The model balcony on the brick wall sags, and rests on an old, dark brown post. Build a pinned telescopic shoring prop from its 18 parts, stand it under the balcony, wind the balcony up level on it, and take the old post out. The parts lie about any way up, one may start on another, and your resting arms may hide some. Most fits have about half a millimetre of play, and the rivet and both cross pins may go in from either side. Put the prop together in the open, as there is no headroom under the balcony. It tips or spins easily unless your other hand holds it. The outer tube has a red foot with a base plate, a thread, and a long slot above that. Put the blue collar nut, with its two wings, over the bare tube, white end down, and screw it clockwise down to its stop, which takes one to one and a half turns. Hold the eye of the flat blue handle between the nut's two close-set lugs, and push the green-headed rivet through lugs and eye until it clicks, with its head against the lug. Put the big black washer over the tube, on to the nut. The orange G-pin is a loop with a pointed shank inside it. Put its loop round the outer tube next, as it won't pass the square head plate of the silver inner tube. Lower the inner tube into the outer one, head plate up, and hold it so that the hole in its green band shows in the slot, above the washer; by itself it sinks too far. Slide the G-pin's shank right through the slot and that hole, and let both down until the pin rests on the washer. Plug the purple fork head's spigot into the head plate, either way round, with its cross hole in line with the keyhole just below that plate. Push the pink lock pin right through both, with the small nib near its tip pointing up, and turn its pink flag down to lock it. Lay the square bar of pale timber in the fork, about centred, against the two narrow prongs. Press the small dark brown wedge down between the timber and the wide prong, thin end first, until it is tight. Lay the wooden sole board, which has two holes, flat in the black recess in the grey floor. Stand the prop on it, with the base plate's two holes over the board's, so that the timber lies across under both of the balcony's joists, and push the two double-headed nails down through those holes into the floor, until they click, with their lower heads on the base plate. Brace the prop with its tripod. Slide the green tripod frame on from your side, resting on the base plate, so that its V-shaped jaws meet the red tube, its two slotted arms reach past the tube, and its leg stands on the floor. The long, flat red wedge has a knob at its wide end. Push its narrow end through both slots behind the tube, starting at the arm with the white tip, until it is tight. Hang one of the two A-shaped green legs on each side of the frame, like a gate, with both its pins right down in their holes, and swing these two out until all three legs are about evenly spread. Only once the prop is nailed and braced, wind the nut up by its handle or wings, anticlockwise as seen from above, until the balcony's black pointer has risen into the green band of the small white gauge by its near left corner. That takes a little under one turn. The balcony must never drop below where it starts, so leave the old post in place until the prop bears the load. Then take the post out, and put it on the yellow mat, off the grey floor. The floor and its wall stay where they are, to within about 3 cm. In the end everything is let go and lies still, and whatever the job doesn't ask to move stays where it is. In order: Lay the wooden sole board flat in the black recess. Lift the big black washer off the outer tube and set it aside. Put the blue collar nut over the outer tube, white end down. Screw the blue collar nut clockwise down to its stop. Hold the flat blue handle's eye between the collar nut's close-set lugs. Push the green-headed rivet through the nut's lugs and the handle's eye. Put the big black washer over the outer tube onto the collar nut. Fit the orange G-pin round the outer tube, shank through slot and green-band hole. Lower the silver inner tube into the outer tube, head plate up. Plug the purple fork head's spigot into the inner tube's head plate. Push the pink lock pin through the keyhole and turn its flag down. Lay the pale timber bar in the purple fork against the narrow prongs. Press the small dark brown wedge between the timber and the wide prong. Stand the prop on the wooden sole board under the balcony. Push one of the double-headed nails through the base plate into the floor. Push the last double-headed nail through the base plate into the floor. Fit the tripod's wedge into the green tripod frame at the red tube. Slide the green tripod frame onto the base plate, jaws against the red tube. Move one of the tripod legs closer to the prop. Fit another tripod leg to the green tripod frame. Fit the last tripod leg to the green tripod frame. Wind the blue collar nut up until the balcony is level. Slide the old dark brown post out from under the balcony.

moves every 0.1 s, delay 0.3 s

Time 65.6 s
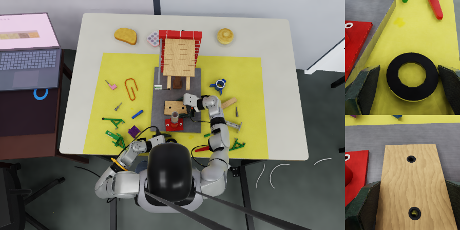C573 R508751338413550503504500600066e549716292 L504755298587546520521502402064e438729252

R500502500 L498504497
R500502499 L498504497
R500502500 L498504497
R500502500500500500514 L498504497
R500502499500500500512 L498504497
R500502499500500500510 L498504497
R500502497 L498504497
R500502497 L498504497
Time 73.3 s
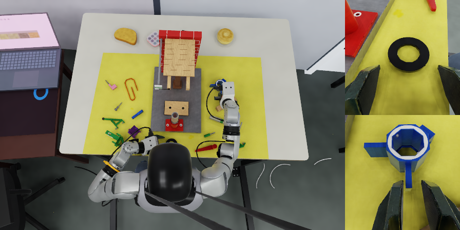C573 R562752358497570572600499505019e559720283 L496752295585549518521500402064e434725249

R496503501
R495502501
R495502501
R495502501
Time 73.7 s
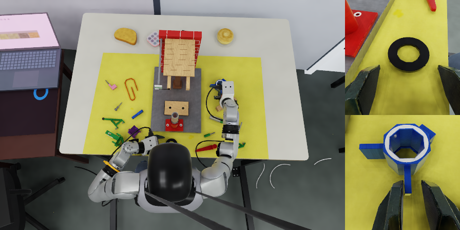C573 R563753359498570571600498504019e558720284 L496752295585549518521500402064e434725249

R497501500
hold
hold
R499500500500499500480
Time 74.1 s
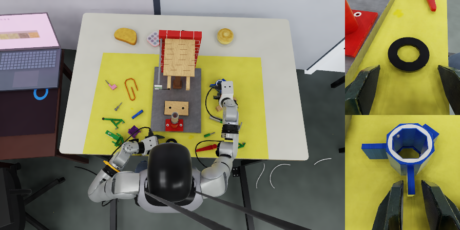C573 R562753359498570571600498505019e558720285 L496752295585549518521500402064e434725249

R499500500500500500480
R500500500500500500493
R501500500500500500495
R501500500500500500494
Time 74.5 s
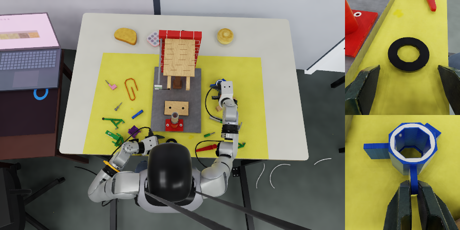C573 R561753359497570571600499506007e557720285 L496752295585549518521500402064e434725249

R501500500500500500494
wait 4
R500487499501499500494 L486485493499500500467
R499474498 L471470486499499500467
R491469493507493500494 L471460483498499494480
R485472490513488502494 L479457486499498487500
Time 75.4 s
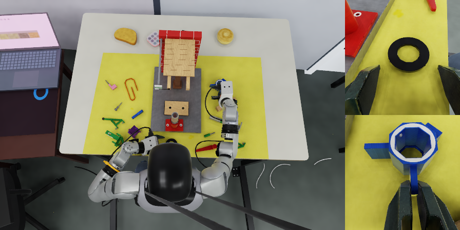C573 R561753359497570571600499506006e558720284 L496752295585549518521500402057e433724248

R487480492512489502494 L489469494500499488500
R485479493513488502494 L495477498499499487500
R483478491515487502494 L500481498496499484500
R481479486517484502494 L500483498492498480500
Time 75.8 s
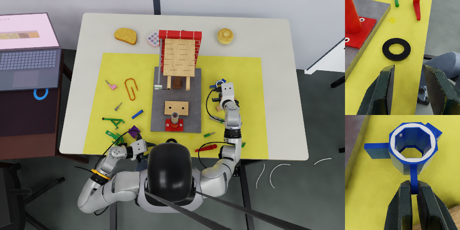C573 R560747355492567574599498514006e561721280 L487741289588544517522494403031e429716240

R479475486519483503494 L500483498491499479500
R480474486520483502494 L500484498491499479500
R481474486520483502494 L500484498491499479500
R482474486519483502494 L500484498491499479500
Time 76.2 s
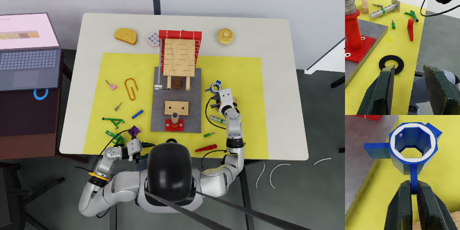C573 R554743351477555580596497529006e564724272 L487734288595526516521485403031e430717237

R483475485519484502494 L500484497490499478500
R483476483519484502494 L500482497490499478500
R483477482519484502494 L499482496490500479500
R482477482518484502494 L498482494489501479500
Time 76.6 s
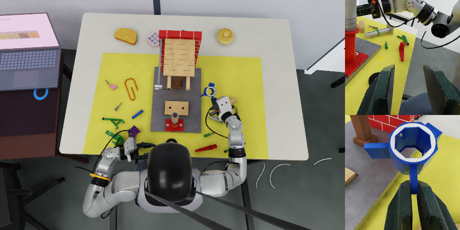C573 R547737345459538583588492547006e566726263 L487728287599503515516471406031e432720236

R483479482518484502494 L497482493488501479500
R484481481517485503494 L495480491487502480500
R486483481517485503494 L493478489487502480500
R486483480517485502494 L492477488487503480500
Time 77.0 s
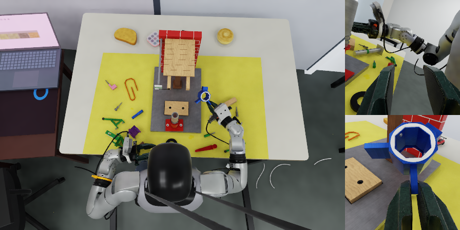C573 R540730339441520578577483562006e566727257 L487722286597480516506458409031e435721234

R486483480517485502494 L492477488488503480500
R486484479516485503494 L491480488487503481500e498490490
R486484479515485504494 L491483488487503481500e499490490
R486483480516484504494 L491489489487503480500
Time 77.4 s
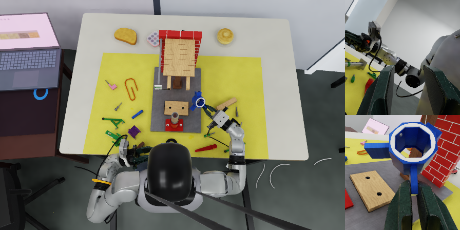C573 R534724332426504567563470571006e564729256 L485714282590461517492446416031e436720231

R485484479516484503494 L491492490487502479500
R485485479516484503494 L497497498486503480500
R485485479515485504494 L502500505486503480500
R487486481513486504494 L512502518488504483500
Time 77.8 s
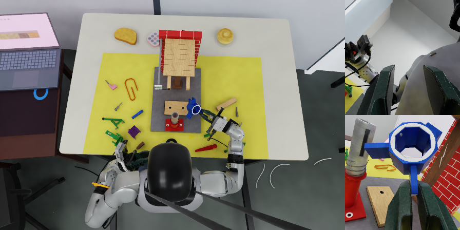C573 R529719325414492551549457576006e563730257 L483709278580444520476439425031e436718228

R488488482512487504494 L520503527488504486500
R490490485510489504494 L522504528490504489500
R489490486509490504494 L523506528489503490500
R489490486509490503494 L524506530490503491500
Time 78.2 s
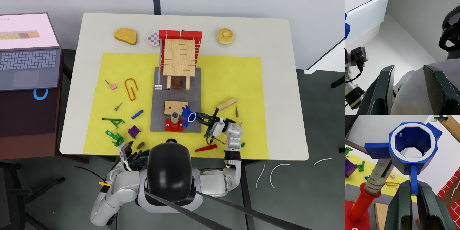C573 R523714318406483531535444575006e561731260 L485708281567430525460437433031e440723230

R488489486509490503494e502497506 L525506531491504491500
R483486483511487504494e502496509 L517506519493503495500
R480485482512486504494 L508506507495502498500
R485488487508490505494 L503504500497501499500
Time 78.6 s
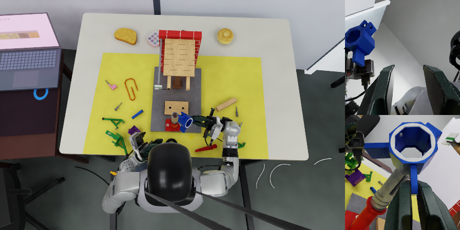C573 R519711314404479516526435571006e559731263 L493708292559424529450438440031e446731239

R485492491504495503494 L502502500
R484493494502497503494e500499502 L502501499
R482492496501498502494e500499502 L502501499
R485494497
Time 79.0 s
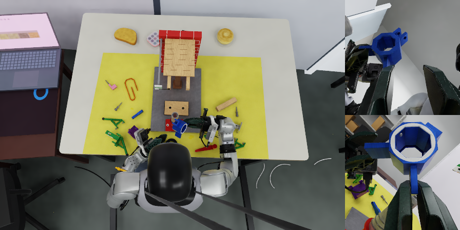C573 R513708309403477500518427566006e559730267 L496709296557424530447437443031e449734243

R488494497500499503494
R490495498
R492495498
R492495498500500502494
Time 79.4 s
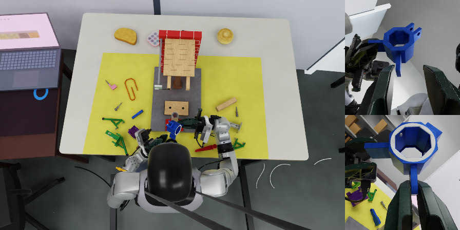C573 R507706308403477497516425565006e559730268 L496709295557424531446437444031e449734243

R492494498
R493495498500499502494
R496496499
R498496499
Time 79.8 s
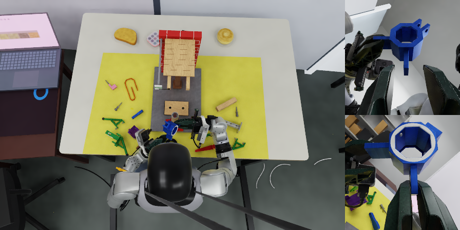C573 R504705307403476496516425564006e558730268 L496709295557424531446437444031e449734242

R500497500499500503494
R500497500499500503494
R500497500499500503494
R500497500
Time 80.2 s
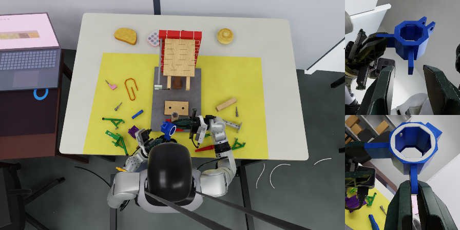C573 R503705307403477495515424564006e558730269 L496709295557424531446437444031e449734242

R501498500
R501498500
hold
hold
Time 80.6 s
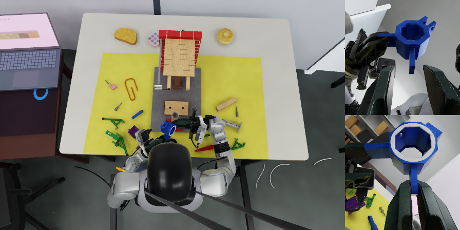C573 R503704307403476495516425564006e557730269 L496709295557424531446437444031e449734242

hold
hold
L504490502501500499488
L508481504502501498488
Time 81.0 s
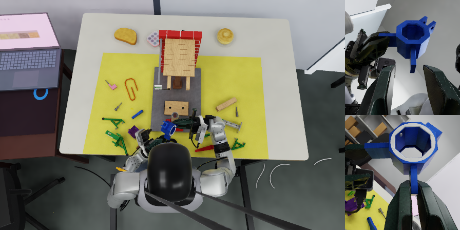C573 R503704307403475495517425564006e557730269 L496709295557424531446437444031e449734243

L509478503503501498494
L509482502
L505489501
L502493500
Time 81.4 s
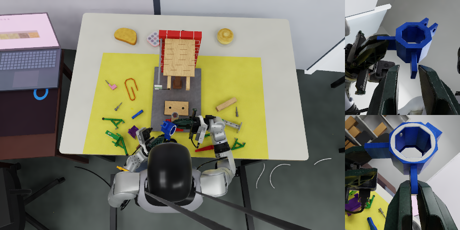C573 R503704307403474495517425565006e557730269 L498706297557424531446437443020e450735243

L501496499
L501497498
L501498498
L501498498
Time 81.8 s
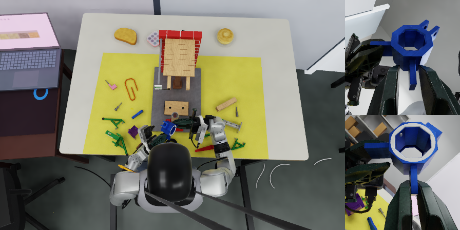C573 R503704307403474495517425565006e557730269 L499703297556423530446438443020e451735245

L500498499
hold
L500499499500500499480
L500500500500500499480
L500500500500500500493
L500501500500500500495
L500501500500500500495
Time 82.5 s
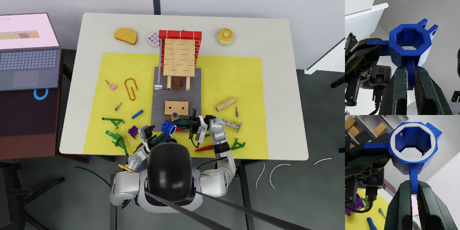C573 R503704307403474496517426565006e557730269 L500703297556423529445439443007e451735245

L500501501500500500495
hold
hold
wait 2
R500500499500500500514
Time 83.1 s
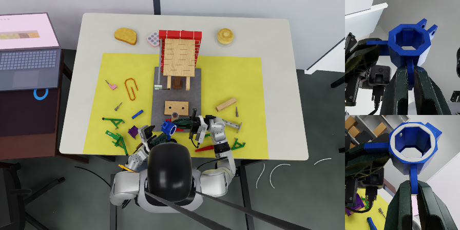C573 R503704307403474496517425564006e557730269 L500703297556422529445439443006e451735245

R500500499500500500510
R500500499500500500506
hold
hold
hold
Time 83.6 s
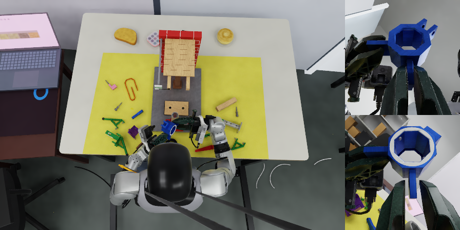C573 R503703307404474496517425564015e557730269 L500703297556423530445438443006e451735245

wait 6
R510503501501500499528
R521505501501500499528
R533508502501500500516
R538508502
R536514505494503501500
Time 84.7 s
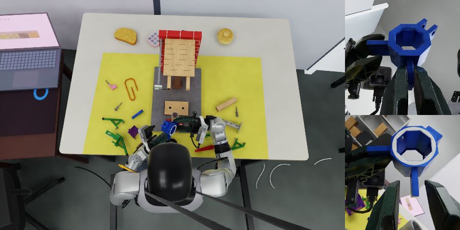C573 R504704306403475495516425564034e558730268 L500703297556423529445439443006e451735245

R533520507488506500500e517491489
R520523507484507500500e515492487 L501485502504500505495
R508522506484507500500 L501470504508500511495
R500516505486506501500 L500467504508501510495
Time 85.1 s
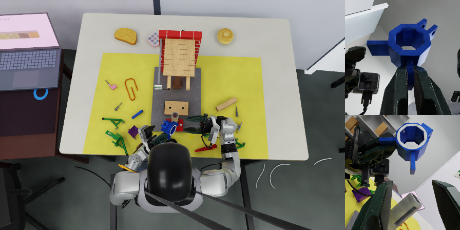C573 R515707307403475495516426565043e561729267 L500703297556423529445439443006e451735245

R497519506484507498500 L500478505508501512495
R494522507481507497500 L500487508509501514495
R492524507479508497500 L500494509511501517495
R491525507479508498500 L499498510511501517495
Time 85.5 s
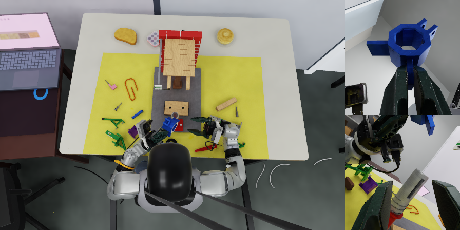C573 R519715309404475508523440577043e565727262 L500695298563426523451439438006e448735250

R491525506479508498500 L499503512511500517495e490490522
R491525506479508498500 L498504513511499517495e492490522
R490525506478508498500 L498507513512499518495
R491525506478509498500 L498508513512499519495
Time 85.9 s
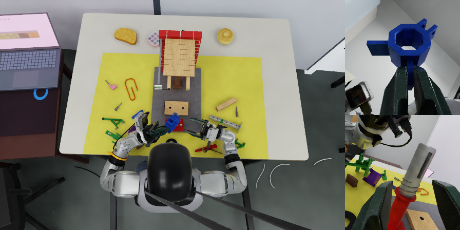C573 R517724312405481525531462587043e566727256 L501692300579440509463440429006e441730260

R491526505478509498500 L498508513512499518495
R491526505478508498500 L497508513513499518495
R494517503486505498500 L497508514513499518495
R497509501493502499500 L497508515513499518495
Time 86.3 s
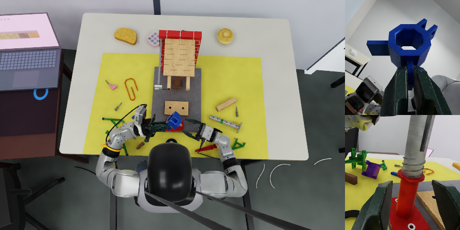C573 R514732314409491539540486590043e566727253 L501694303591458499474445421006e438726268

R499503499 L497509515512499518495
R500501499 L497509515512498518495
L497509516513498517495
L497508516513498517495
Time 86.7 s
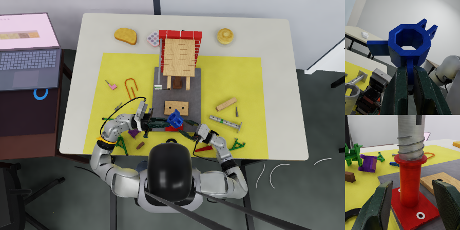C573 R512737315411499545545500589043e566727252 L502697306598480492483455412006e434719275

L496507516513498518495
L496507516513498518495
L496507517514498518495
L495507517514498517495
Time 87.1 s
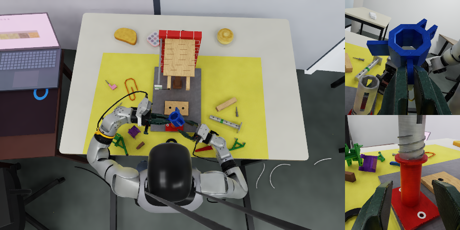C573 R512737315411500545545500589043e566727251 L502700309599503489491467406006e433712280

L495505517513497516495
L495504516511497514495
L495502515510497511495
L495502515510497511495
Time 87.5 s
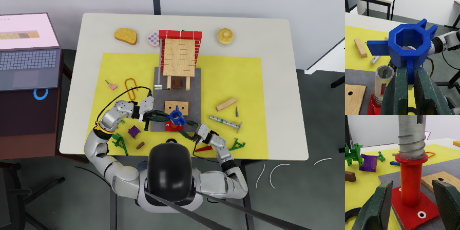C573 R512737315411500545545500589043e566727251 L501703312596527489494481402006e433705284

L495501515510497511495
L495500515510497511495
L496498513507497506495
L496496510504497502495
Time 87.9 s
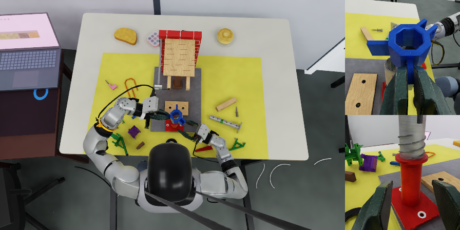C573 R512737315411500545545500589043e566727251 L501706314590543492495491401006e434701287

L497493509503496499495
L497493509502496499495
L497493509502496499495
L497493508502496499495
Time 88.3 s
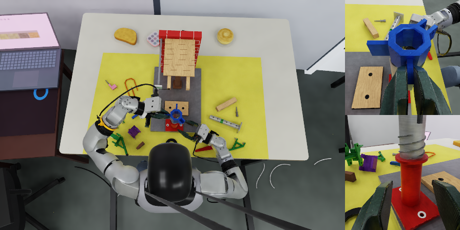C573 R512737315411500545545500589043e566727251 L501707315586551493494496400006e434698288

L498493507502497499495
L498494505
L499497503
hold
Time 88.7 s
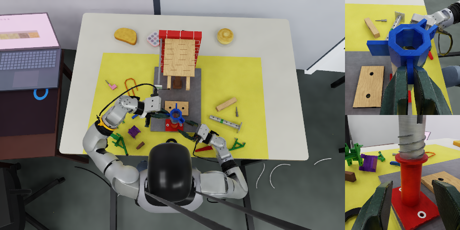C573 R512737315411500545545500589043e566727251 L500707316586551495496497400006e434698288

hold
hold
R493501503501501500500
R488501506501502500500
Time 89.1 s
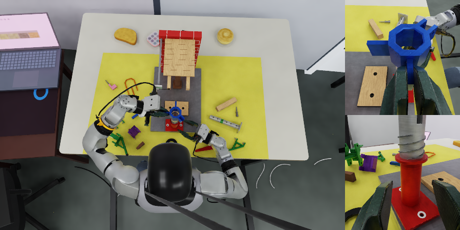C573 R512737315411500545545500589043e566728252 L500706317586551497497498400006e434698288

R485502506501503500500
R486502504
R489501503
R490500503
R490500503500500500500
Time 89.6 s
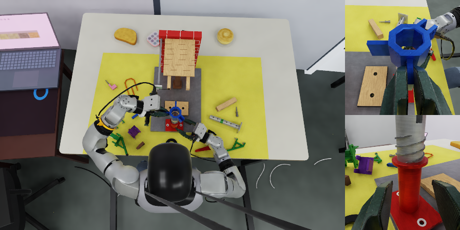C573 R509738317412499548548500588043e564729252 L500706317586551497497498400006e434698288

R489501503
R489501503
R491500502
R494501501
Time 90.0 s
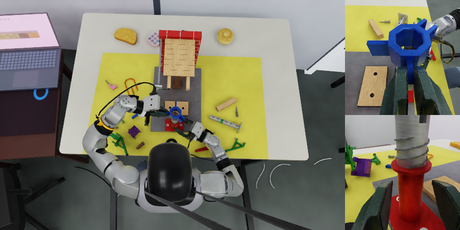C573 R506738318413499549549500587043e563730254 L500706317586551497497498400006e434698288

R497501500
R497501500
R497501500
R497501500
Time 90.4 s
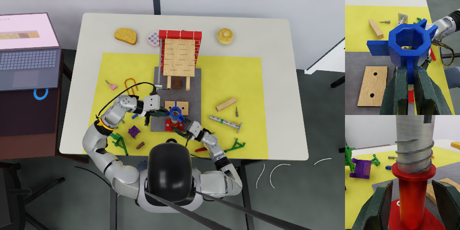C573 R504738319413499549549500587043e562730255 L500706317586550497497498400006e434698288

hold
hold
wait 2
R500500500500501500460
R500500500500501500460
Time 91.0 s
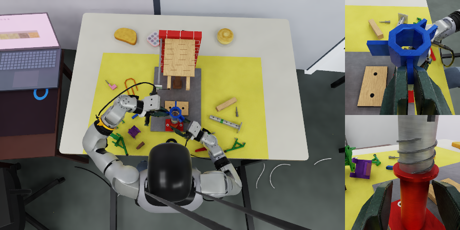C573 R504738319413499549549499587043e561731255 L500706317586550497497498400006e434698288

R500499499500500500472
R500499499500500500473
R500499499500500500473
hold
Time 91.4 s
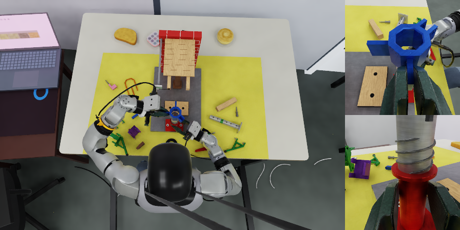C573 R504738319413499549549499587028e561731255 L500706317586550497497498400006e434698288

hold
hold
hold
L499502502
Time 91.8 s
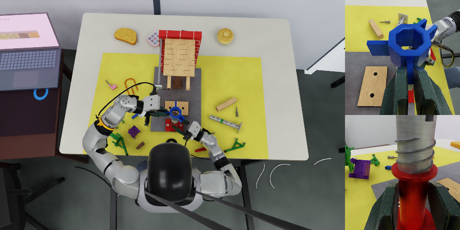C573 R504738319413499550550500587028e561731255 L500706317586550497497498400006e434698288

L499505503
L499505503
L499504501
L500502500
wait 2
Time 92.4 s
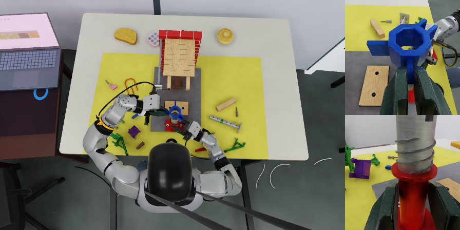C573 R504738319413499550550500587028e561731254 L500707318586550497497499400006e434698288

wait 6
L500501499500500499495
hold
hold
L500497500
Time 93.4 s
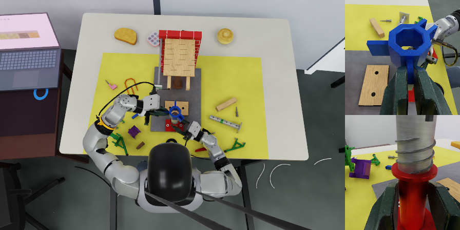C573 R504738319413500550550500587028e561731254 L500707318586550497497498400006e434698288

L500498500
hold
hold
hold
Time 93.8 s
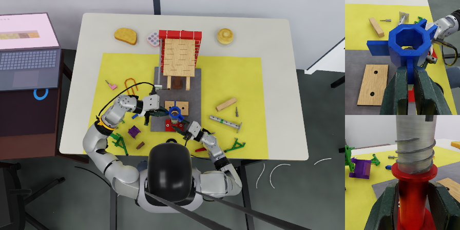C573 R504738319413500550550500587028e561731254 L500708318587550497498498400006e434699288

hold
L501498498501500501495
L503496497501500502495
L502497497
L501499497
L501501498
hold
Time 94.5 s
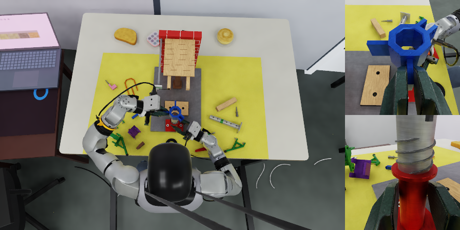C573 R504738319413500550550500587028e561731254 L500707318586551498498501400006e434698288

hold
L500503498
L500506499
L500509499
L500509500
L500510500
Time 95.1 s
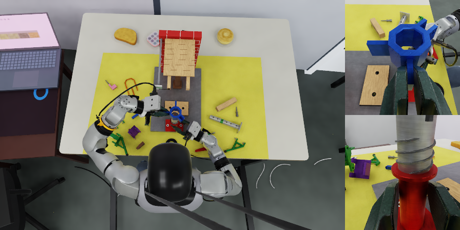C573 R504738319413500550550500587028e561731254 L500707318586551498498500400006e434698288

L500510500
L500508500
L501504500
L501503500
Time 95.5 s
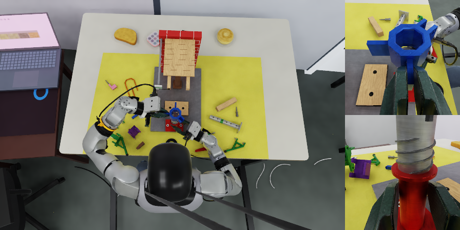C573 R504738319413500550550500587028e561731254 L500709317586551497498499400006e434700287

L500503500
L500502500
L500502500
L500502500
